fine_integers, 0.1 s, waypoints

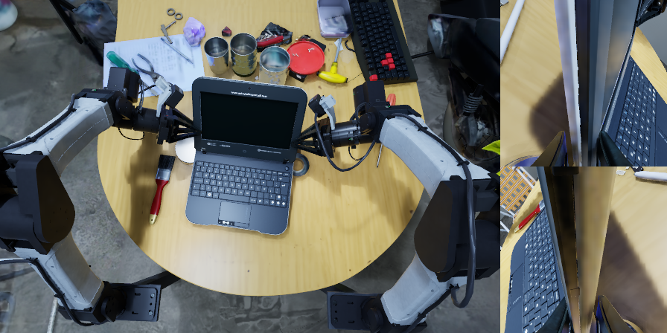R 398 -120 103, -2 89 -45, 74 -29 -60, 19. L 422 139 102, 2 -90 -42, -76 -29 58, 21. Camera 156 -11 723, 27 1 -96, 4 -100 0
39753,-11997,10310,-18898,-8548,-5019,1905,42221,13892,10160,18746,-8459,5675,2147

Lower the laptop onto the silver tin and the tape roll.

39760,-11905,9388,-18723,-8697,-5198,681,41937,13905,9289,18644,-8675,5679,1112
